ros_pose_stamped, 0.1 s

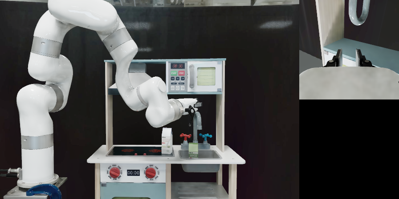R 527 219 212, 52 85 10, -85 52 -5, 27. Camera 385 -857 269, -3 100 -4, 100 3 -1
pose: {position: {x: 0.5274, y: 0.2192, z: 0.2118}, orientation: {x: -0.344, y: 0.577, z: 0.346, w: 0.654}}
gripper: {position: 0.0269}

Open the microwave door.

pose: {position: {x: 0.5024, y: 0.2221, z: 0.2674}, orientation: {x: -0.275, y: 0.552, z: 0.322, w: 0.718}}
gripper: {position: 0.0265}
